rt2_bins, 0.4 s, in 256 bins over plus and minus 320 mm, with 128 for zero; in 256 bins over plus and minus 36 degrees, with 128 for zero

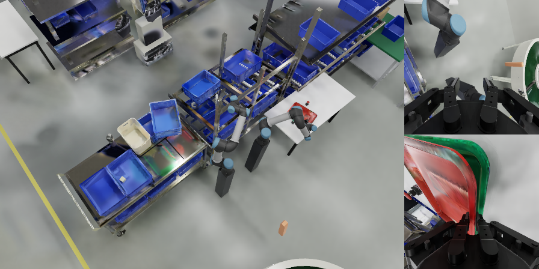R -130 -950 450, 65 -31 -70, -16 84 -52, 11. L 202 -42 1102, -54 -6 -84, -81 31 50, 47. Camera -705 1328 3835, 34 -30 -89, -65 -76 1

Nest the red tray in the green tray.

0 127 129 126 127 128 128 165 128 128 128 128 128 128 114
